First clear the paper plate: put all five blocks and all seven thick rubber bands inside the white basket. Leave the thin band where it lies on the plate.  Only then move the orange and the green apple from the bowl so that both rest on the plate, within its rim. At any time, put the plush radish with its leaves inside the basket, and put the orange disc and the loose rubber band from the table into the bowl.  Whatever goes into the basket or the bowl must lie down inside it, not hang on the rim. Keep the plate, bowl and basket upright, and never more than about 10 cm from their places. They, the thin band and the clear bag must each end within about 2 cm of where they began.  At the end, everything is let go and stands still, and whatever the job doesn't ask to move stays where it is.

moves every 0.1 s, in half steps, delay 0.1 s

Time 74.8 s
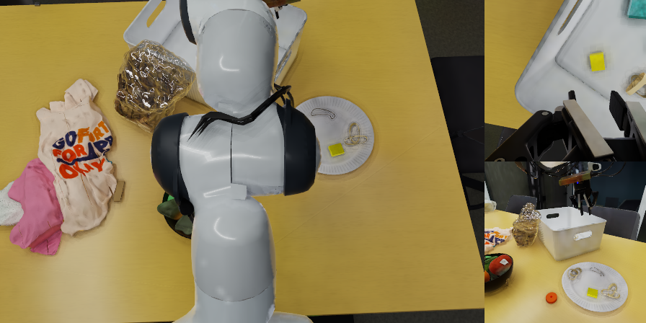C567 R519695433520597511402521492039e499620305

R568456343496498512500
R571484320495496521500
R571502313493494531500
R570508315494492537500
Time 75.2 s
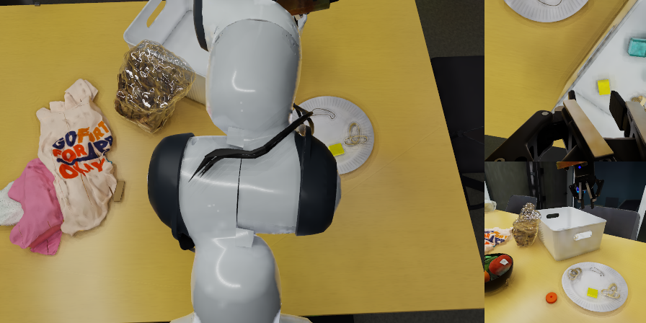C567 R529691413512599506401512491039e502611291

R566522320493492541500
R561534324493492546500
R552570344491492545500
R543602367492492543500
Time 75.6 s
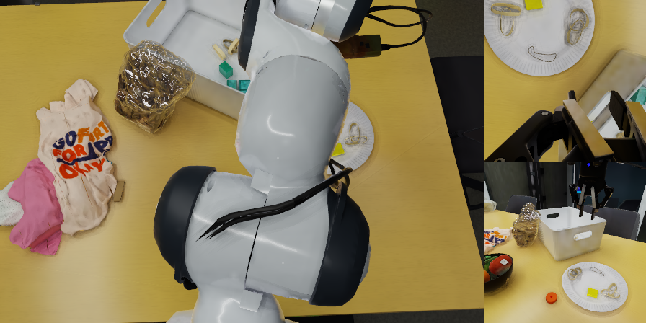C567 R540695387488599501401488488039e506605278

R528628410492492536500
R516640445493494531500
R508628478495496521500
R509614501495496514500
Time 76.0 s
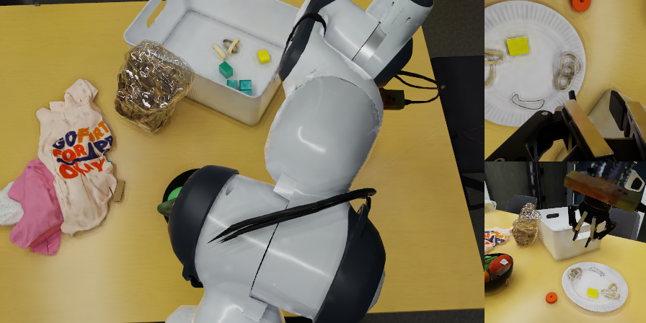C567 R542712373468595495406468486039e509605278

R513578514
R517546517
R521520519505502496500
R521506522506502495500
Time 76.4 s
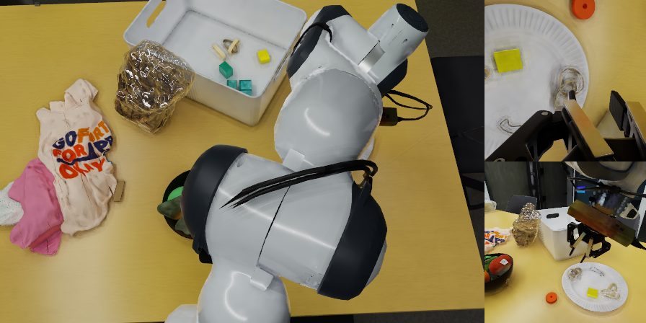C567 R541721372464593492408463486039e511607283

R522502520506502495500
R521502519506502495500
R519504515505502496500
R512506511
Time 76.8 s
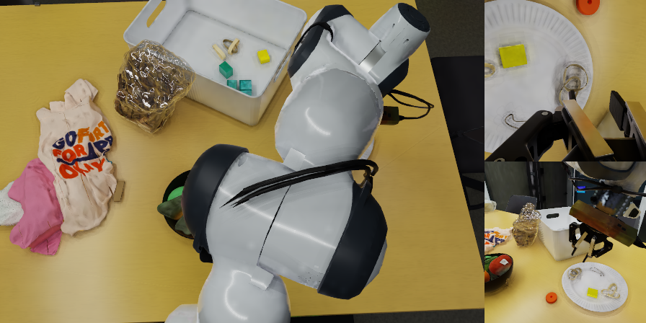C567 R543721374466594494407465486039e511607284

R505506506
R501506506
R499504504
R499502502
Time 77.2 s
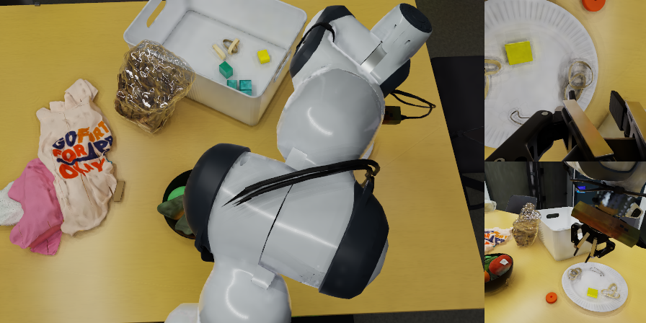C567 R543722375466594495407466486039e511607284

hold
hold
hold
hold
R488520496500498500515
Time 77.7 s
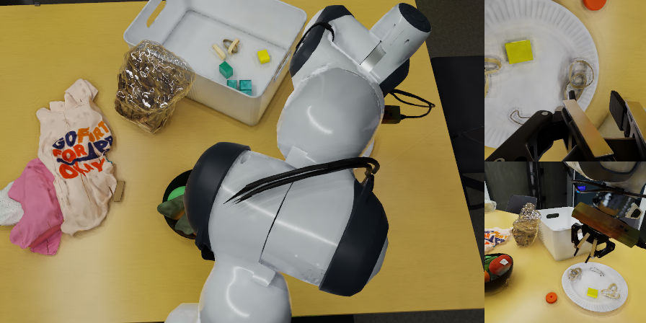C567 R543722375466594495407466486041e511608285

R477544494500494500515
R469570493500494500512
R464592489498494499500
R469590488
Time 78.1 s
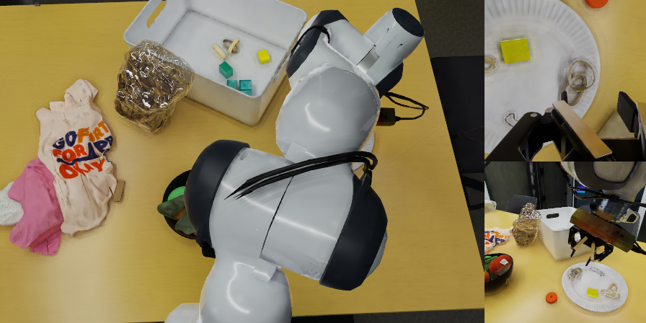C567 R541729375466594494408466484055e511609287

R475580487
R481560489
R484546491
R486532493
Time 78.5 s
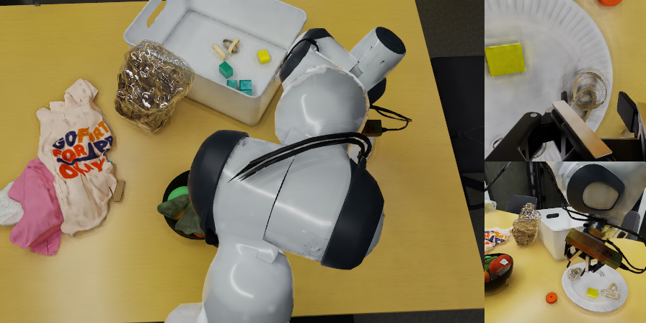C567 R538739374466594493408465483055e512611291

R488526492
R488516492
R490510493
R490504493
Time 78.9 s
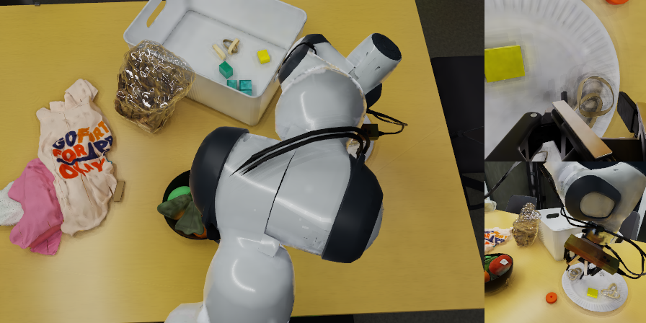C567 R538742374466594493408465483055e512612293

R490502493
R491502492
R493502493
R493502493
R495500494
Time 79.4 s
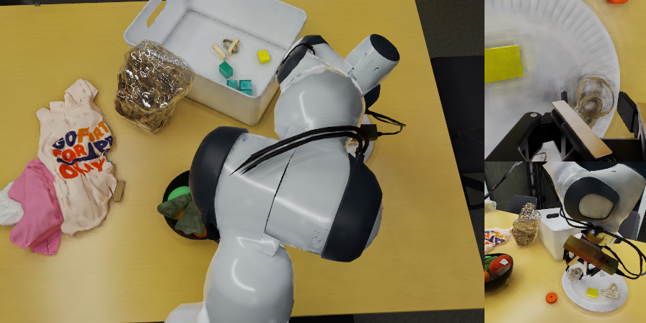C567 R537743374466594493408466483055e512612293

R497496493
R501494496
R502492497
R501494498
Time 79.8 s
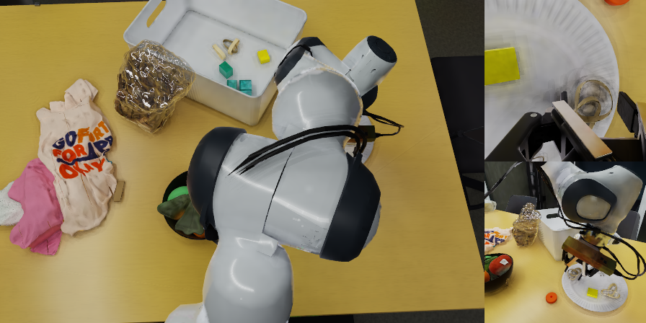C567 R537743374467594493408466483055e512612292

R499496497
hold
hold
hold
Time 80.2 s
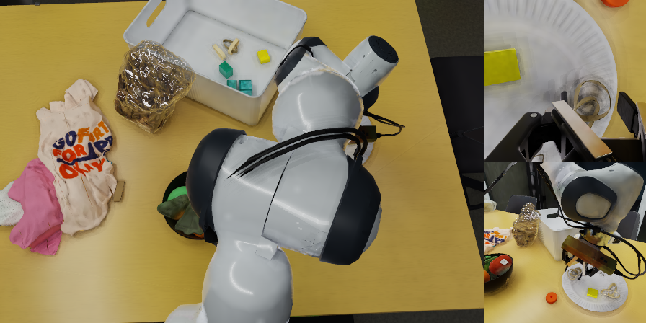C567 R537742373467594494408466483055e511611292

hold
hold
R501500503500500500460
R501500503500500500460
R501500503500500500460
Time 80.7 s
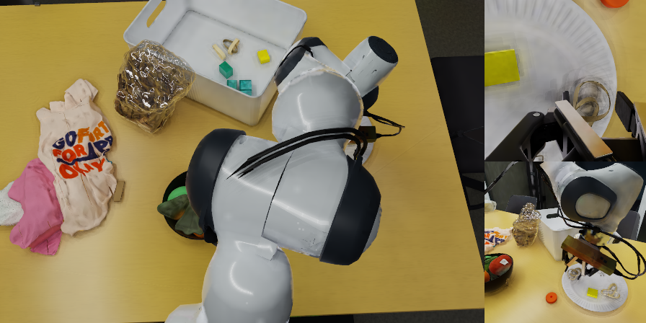C567 R537743373467594493408466483041e511611292

R501500503500500500460
R501500503500500500462
R501500503500500500462
R501500503500500500461
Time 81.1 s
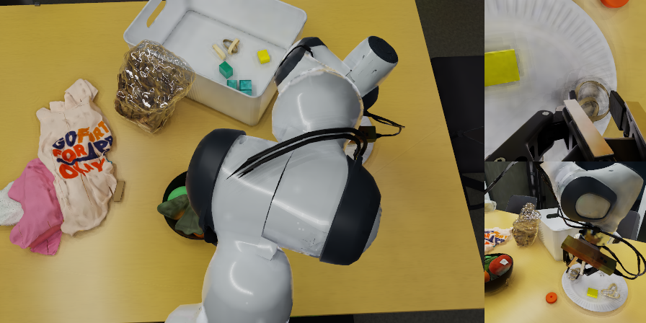C567 R537742373467594494408466483038e511611291

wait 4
R501478503
R501456503
R500426500
R497402493
R499398487
R501404484494500501490
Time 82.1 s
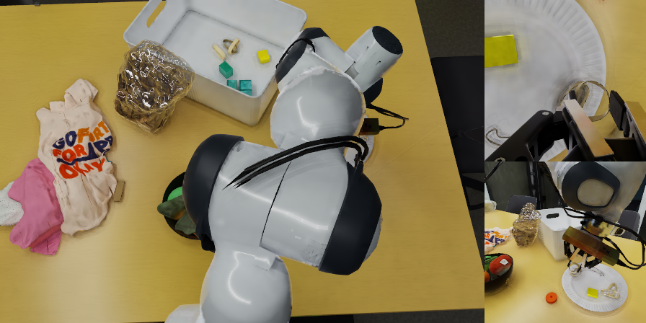C567 R536730376466594497408466480038e510609287

R501436481493502500490
R502464480491502499490
R504488481490502498490
R504498481490502498490
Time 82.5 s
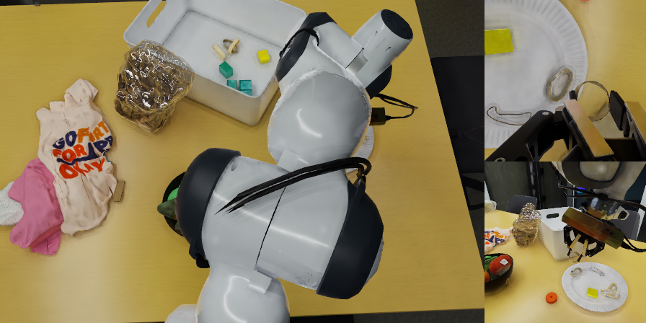C567 R536724376466594497408466480038e510607283

R503500482490502498490
R503500482491502499490
R502500487493502500490
R503498492
